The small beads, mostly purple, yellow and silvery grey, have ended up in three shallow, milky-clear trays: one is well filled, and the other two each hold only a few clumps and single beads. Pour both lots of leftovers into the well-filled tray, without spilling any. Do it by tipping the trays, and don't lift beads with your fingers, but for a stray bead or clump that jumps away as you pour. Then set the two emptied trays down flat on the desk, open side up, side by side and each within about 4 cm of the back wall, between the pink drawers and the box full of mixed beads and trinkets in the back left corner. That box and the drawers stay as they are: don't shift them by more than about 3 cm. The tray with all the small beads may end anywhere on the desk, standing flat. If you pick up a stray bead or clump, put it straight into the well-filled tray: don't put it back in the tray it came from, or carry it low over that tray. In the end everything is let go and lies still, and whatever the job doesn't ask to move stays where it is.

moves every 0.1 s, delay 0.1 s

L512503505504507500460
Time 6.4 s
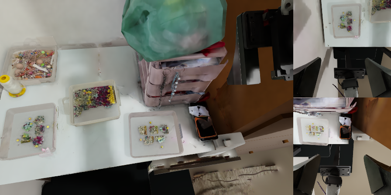C562 R557563296494587549599498516087 L422564274492587548599500516087

L523505509508515501460
L534508511511521501463
L541504514515525500486
L543505512516526499492
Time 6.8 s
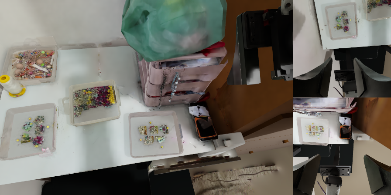C562 R557563296494587549599498516087 L430569275499585552600501502035

L544508511515525499500
L536506510512521499500
L537506509512521498500
L538508509512521497500
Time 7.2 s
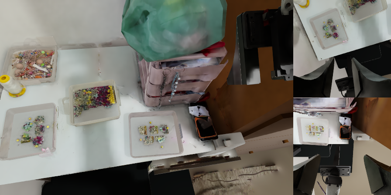C562 R557563296494587549599498516087 L441574277510581558598501481035

L536508506510519497500
L539507505511520496500
L541507506512521496500
L538507504510520496500
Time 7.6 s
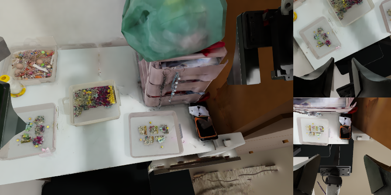C562 R557563296494587549599498516087 L450580276521578559594501466035

L539507504511520496500
L541507505511521495500
L539507503510520495500
L541506504510520494500
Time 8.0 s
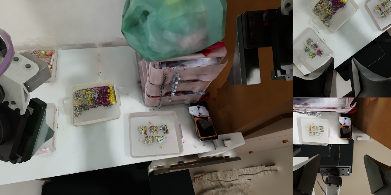C562 R557563296494587549599498516087 L462587276535575557585501447035

L543507504511521493500
L540506502510520493500
L541508502509520493500
L542508503509521493500
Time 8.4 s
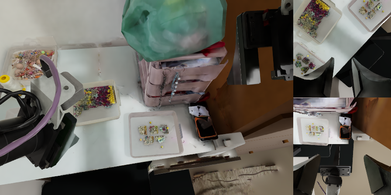C562 R557563296494587549599498516087 L473593275546571553575500434035

L542510502508520493500
L543512501508522492500
L546513500508523491500
L541509500507521492500
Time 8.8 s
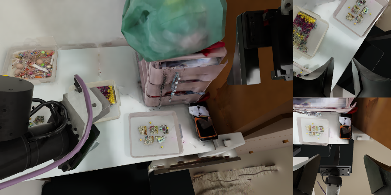C562 R557563296494587549599498516087 L484599275558567546562500421035

L543508499508522491500
L545507499508523490500
L540507497507520491500
L541509496507521490500
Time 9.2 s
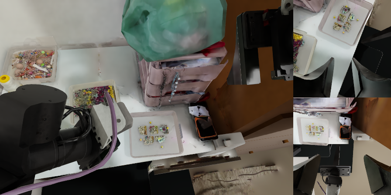C562 R557563296494587549599498516087 L495605274569562537547500412035

L543509495508523489500
L538507495507521490500
L540509495506522490500
L540508495506521489500
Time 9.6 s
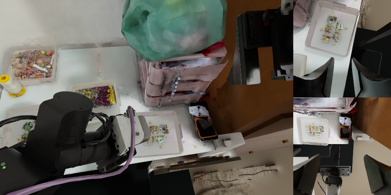C562 R557563296494587549599498516087 L504610273578557526532501405035

L539509494506521489500
L531511494503517491500
L524509496502512493500
L519508497501509494500
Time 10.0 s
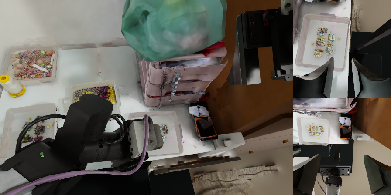C562 R557563296494587549599498516087 L512615272583553517520501402035

L516507496501508495500
L513507495500507496500
L512507494499507497500
L511507494499507497500
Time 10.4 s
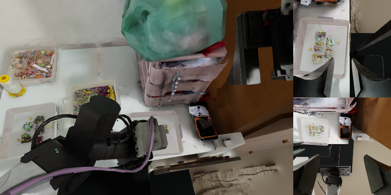C562 R557563296494587549599498516087 L515619273584552514517500401035

L511506494499506497500
L511505495499506497500
L510503494499506496500
L508501495499506496500
